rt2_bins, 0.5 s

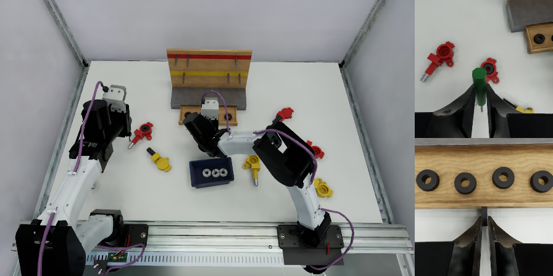R 396 17 27, 86 -2 -51, -2 -100 0, 7. L 330 278 175, 87 -13 -47, -15 -99 -1, 15. Camera -174 16 938, 50 0 -87, 1 -100 0

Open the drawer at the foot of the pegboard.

0 128 128 128 128 128 128 255 128 128 128 128 128 128 255
